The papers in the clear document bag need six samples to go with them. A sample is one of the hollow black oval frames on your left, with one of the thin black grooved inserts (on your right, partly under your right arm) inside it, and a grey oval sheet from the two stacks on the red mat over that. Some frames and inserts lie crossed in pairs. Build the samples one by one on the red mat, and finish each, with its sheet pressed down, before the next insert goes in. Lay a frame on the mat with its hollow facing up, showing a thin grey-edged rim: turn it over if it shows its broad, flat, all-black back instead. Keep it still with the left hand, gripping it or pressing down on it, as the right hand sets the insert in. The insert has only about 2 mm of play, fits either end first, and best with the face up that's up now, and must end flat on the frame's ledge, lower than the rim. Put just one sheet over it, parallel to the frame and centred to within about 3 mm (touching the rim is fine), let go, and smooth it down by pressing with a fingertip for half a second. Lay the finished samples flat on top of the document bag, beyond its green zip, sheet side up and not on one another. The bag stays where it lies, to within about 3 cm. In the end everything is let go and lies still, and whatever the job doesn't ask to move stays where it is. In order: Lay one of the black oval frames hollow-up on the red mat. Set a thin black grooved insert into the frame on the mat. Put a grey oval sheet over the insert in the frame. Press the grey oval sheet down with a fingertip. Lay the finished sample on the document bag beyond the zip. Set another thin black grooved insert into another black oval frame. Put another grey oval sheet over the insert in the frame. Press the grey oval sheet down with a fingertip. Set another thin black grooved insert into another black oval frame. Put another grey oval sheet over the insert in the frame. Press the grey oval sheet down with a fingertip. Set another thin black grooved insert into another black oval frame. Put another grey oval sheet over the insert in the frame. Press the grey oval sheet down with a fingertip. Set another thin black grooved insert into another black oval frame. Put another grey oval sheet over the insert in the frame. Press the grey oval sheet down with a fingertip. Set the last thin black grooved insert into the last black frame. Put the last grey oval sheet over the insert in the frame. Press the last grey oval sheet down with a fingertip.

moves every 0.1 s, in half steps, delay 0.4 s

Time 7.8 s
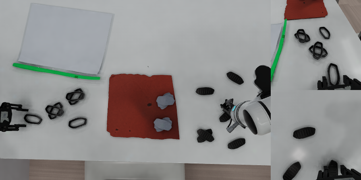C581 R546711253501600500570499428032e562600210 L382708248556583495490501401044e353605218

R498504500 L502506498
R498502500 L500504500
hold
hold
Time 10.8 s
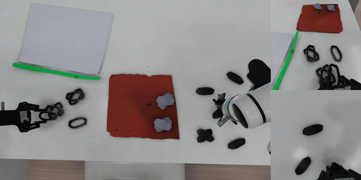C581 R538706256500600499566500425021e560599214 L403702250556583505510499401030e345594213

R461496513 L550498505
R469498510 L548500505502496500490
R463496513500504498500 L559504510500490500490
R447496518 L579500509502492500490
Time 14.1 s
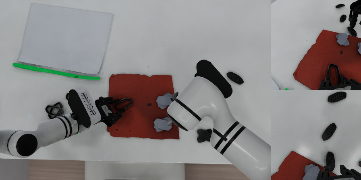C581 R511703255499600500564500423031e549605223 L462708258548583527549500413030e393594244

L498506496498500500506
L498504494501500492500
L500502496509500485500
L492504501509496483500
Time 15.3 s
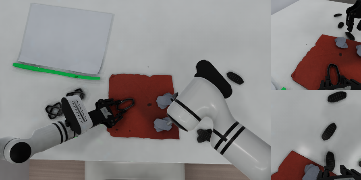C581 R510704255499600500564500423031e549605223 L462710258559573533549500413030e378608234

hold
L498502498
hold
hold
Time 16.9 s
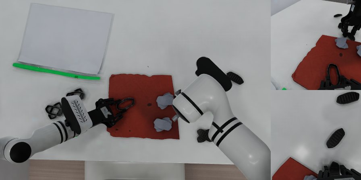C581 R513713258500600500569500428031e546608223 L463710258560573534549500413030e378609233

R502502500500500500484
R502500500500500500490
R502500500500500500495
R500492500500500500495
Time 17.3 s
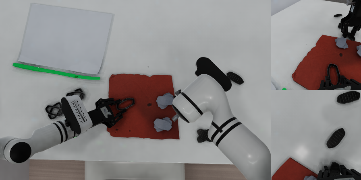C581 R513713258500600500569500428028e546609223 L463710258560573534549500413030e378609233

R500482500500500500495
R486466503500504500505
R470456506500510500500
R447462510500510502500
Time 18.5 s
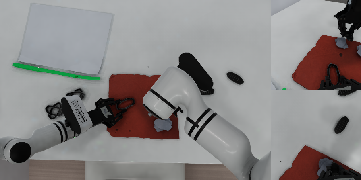C581 R499704260500600500560500420021e539607229 L463710258560573534549500413030e378609233

R432496503500506502500
R444498502500508500500
R452500501500508500500
R456500501500506500500
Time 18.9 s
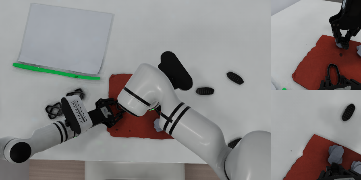C581 R488703262500600500556500417021e530608233 L463710258560573534549500413030e378609233

R474500502
R478500500
R480500499
R478500498
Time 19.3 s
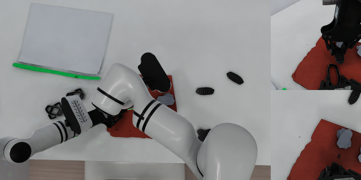C581 R476703262500600500551500414021e520609235 L463710258560573534549500413030e378609233

R482500499
R484500499
R484502499
R484502497
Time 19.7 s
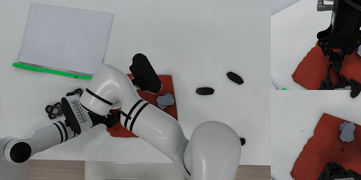C581 R472703262501600500550500414021e515609235 L463710258560573534549500413030e378609233

R486502497e492490507
R492500501e497488508
R500498504
R502498504
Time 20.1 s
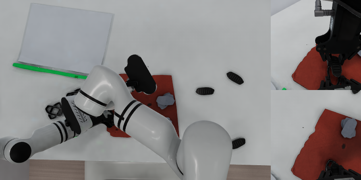C581 R469704261501600500550500414021e513609235 L463710258560573534549500413030e378609233

hold
hold
R502510500504502496500
R502522500507500489500
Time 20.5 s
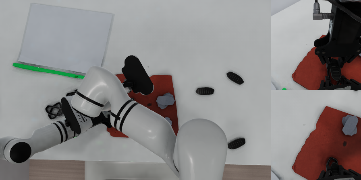C581 R468704261500600500550500414021e512608236 L463710258560573534549500413030e378609233

R500526496507498485500
R500522496507498485500
R500516498505498492500
R500510498
R498504500e490488507
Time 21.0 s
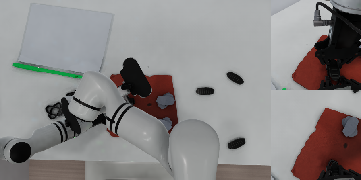C581 R468707261505600504550500413021e509609235 L463710258560573534549500413030e378609233

R494502496e489486509
hold
hold
R500500500500500500514
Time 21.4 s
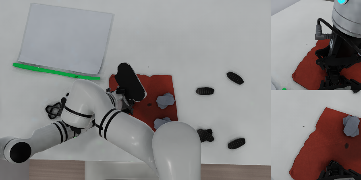C581 R468710260510599506550500414021e505610234 L463710258560573534549500413030e378609233

R500500500500500500507
hold
hold
hold
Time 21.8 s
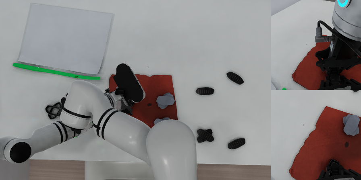C581 R468710260511599507551501414023e504608235 L463710258560573534549500413030e378609233

hold
hold
R500492500493500511500
R500484500486500523500
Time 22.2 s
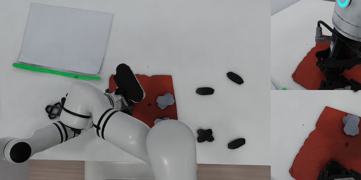C581 R468710260511599507551501414028e505608236 L463710258560573534549500413030e378609233

R523474512491518517500
R539468517498532506500
R555470512500530502504
R565476508500528502500
R552484504500520500500
R544490501500518500500
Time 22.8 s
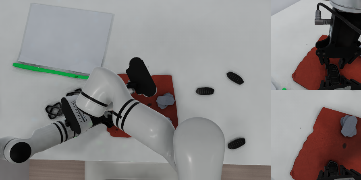C581 R470706261501600500543500410028e513607236 L463710258560573534549500413030e378609233

R542494497500520502500
R544496499500520500500
R528496500500512500500
R522498500500512502500
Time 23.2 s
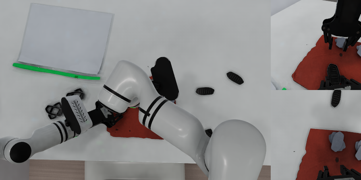C581 R482702263500600500526500403031e524605236 L463710258560573534549500413030e378609233

R522500500500516502500
R520502501500514500500
R514502501500512500500
R514500501500510500500
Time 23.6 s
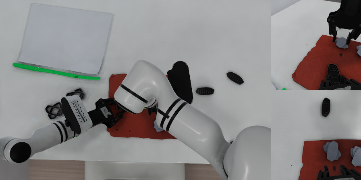C581 R489701262500600500514500401031e531605234 L463710258560573534549500413030e378609233

R508500501
R506502502
R508506501
R510506501
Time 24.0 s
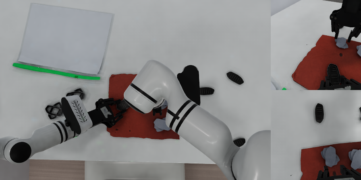C581 R492702262500600499504499400031e533606233 L463710258560573534549500413030e378609233

R508504501
R506502502
hold
hold
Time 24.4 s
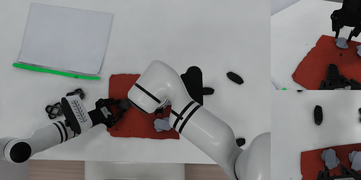C581 R494703262499600499503499400031e534606232 L463710258560573534549500413030e378609233

hold
hold
hold
hold
hold
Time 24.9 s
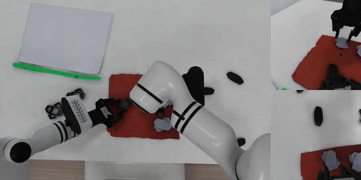C581 R494703262500600499502499400031e535606232 L463710258560573534549500413030e378609233

R510510501
R520520501
R524520498
R516518499
R510516501
R508514499
R506514498
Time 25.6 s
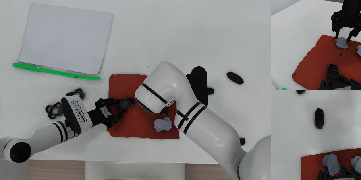C581 R497705262500600500503500400031e536607231 L463710258560573534549500413030e378609233

R504514498
R502514498
R500510498
R498506498
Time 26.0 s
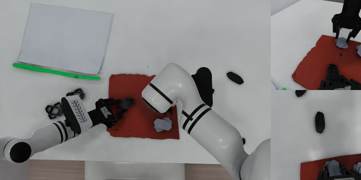C581 R500708262500600500503500400031e537608230 L463710258560573534549500413030e378609233

R498504500
hold
hold
hold
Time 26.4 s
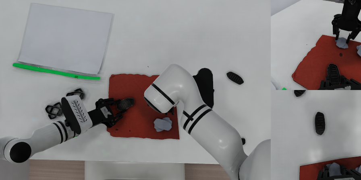C581 R500711262500600500502500400031e536609229 L463710258560573534549500413030e378609233

hold
R498500498500500500487
R498500498500500500487
R498500498500500500491
R498500498500500500495
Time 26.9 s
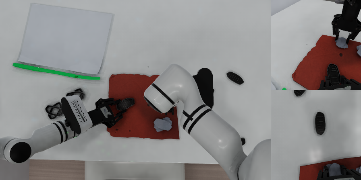C581 R500711262500600500502500400031e536609229 L463710258560573534549500413030e378609233

R498500498500500500495
R498500500500500500495
R500500500500500500505
hold
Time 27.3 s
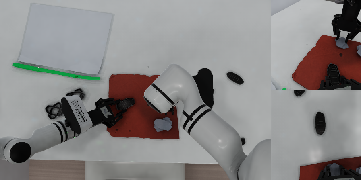C581 R500711262500600500502500400024e536609229 L463710258560573534549500413030e378609233

R500492500
R500482500
R490466503500486500500
R478456506502472502500
R454462507502468502500
R438472506500470500500
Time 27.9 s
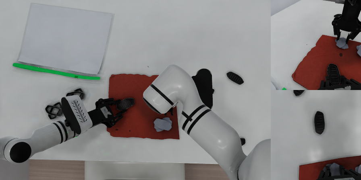C581 R500710262500600500502500400024e536609229 L463710258560573534549500413030e378609233

R448482504500480502500
R454492501500482500500
R442496502500476498500
R438498500500478500500
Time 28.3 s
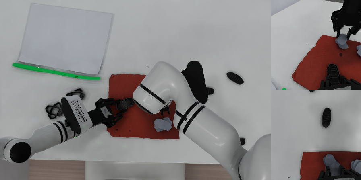C581 R494703262500600500521500402024e535606232 L463710258560573534549500413030e378609233

R452502497500480500500
R460504499500480500500
R462504499500482502500
R476504500500490500500
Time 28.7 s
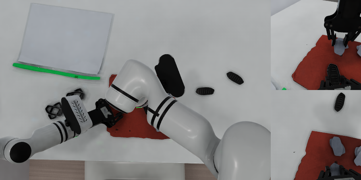C581 R482701263500600500537500407024e526605236 L463710258560573534549500413030e378609233

R482504499
R480504497
R482504497
R484502499
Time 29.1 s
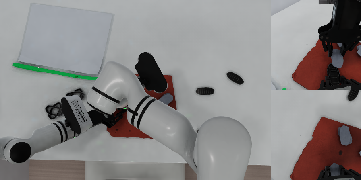C581 R474702262500600500549500413024e519605237 L463710258560573534549500413030e378609233

R488502501
R488504499
R488504499
R490504499
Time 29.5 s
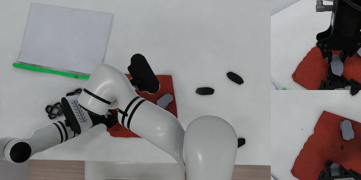C581 R470703261500600499550500413024e515605237 L463710258560573534549500413030e378609233

R496502502
hold
R500498504
R500498504
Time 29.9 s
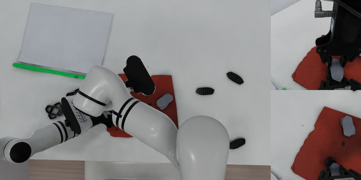C581 R468704260500600499550500413024e513606237 L463710258560573534549500413030e378609233

hold
R502512504500498500500
R504524504500494500500
R504528500
R504524500
R502518500
R502512498
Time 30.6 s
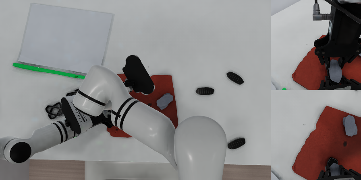C581 R468705261500600500551500414024e512606237 L463710258560573534549500413030e378609233

R500506498
hold
R500502500500498500514
R500500498500498500507
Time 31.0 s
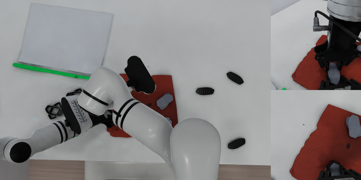C581 R468709261500600500552500414024e511608236 L463710258560573534549500413030e378609233

R500500498
hold
hold
hold
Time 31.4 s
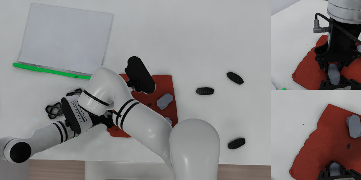C581 R468710261500600500552500415030e511608236 L463710258560573534549500413030e378609233

hold
R500494500
R500486500
R504488494500502502486
R503494486500502502486
R505500486500502500491e512492505
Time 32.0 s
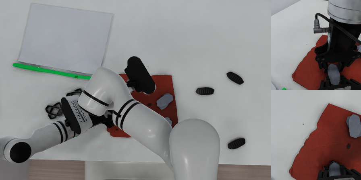C581 R468710261500600500552500415031e511608236 L463710258560573534549500413030e378609233

R502506494e502492504
R500508502
R500510500
R502510498
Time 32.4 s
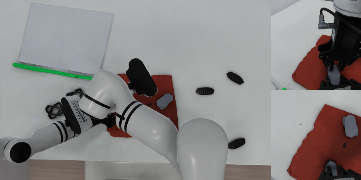C581 R469708259500600500551500414019e513608236 L463710258560573534549500413030e378609233

R504508498
R502506498
R502504498
hold
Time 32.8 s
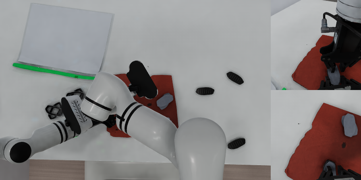C581 R469710258500600500551500414018e513607236 L463710258560573534549500413030e378609233

hold
hold
hold
hold
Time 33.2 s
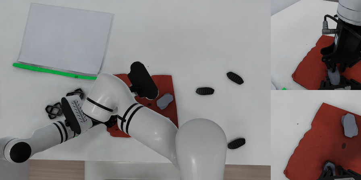C581 R470711258499600500551500414017e514608236 L463710258560573534549500413030e378609233

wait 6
R504490500
R506478502
R523472508500504500500
R533472516500508502500
R553478518500510500514 L498496500
R563482518500510500514 L498490500
R545488511500506500509 L500492500
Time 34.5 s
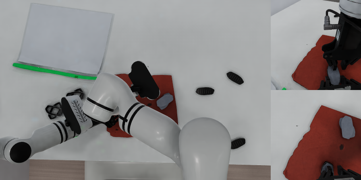C581 R471708258500600500551500414017e516607236 L462710258560573534549500413030e378609234

R545492511500506500500 L493476511502488500490
R555492512500508502500 L483460517502476500490
R553494512502508500500 L489462515502482500490
R543496509500506502500 L484468531502482500490
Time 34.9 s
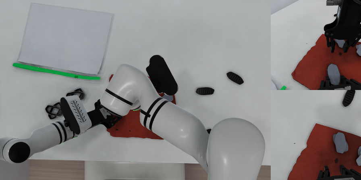C581 R482704262500600500546500411029e525604237 L462710257559573533550499413030e378608234

R541496509500506502500 L474466552502478500490
R543496513500508500500 L478468552504480500490
R531498508500506502500 L480476556504482500490
R527498508500508502500 L476480562502482498490
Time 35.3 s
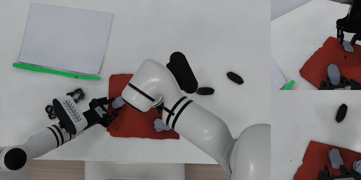C581 R492703263500600500542500409030e533602235 L458705260554574540561499421030e378604236

R533498508500508500500 L471480574502480498490
R521498507 L482486551502486500490
R519500507500506500500 L484490551502488500490
R519500507500506502500 L480494564502484500490
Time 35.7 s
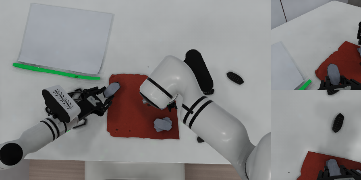C581 R500703265500600500539500408030e538602233 L453700270547574548572499431030e377601238

R527498508502508502500e517506487 L473494576504480500490
R519498507502506500500 L486494551502486500490
R516500505500506500500 L489504547502484500490
R520500505500506502500 L486510559502478500490
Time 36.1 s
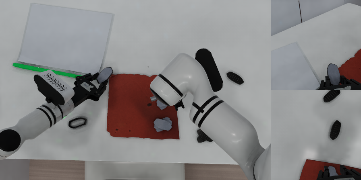C581 R505703266500600499535499407030e540601232 L448699281541574553580499440030e377599238

R522500504500508502500 L486508555502480500490
R523500506500510500500 L491514551502478500490
R523500506500510500500 L491526551502472498490
R524500506500510500500 L495530542502468498490
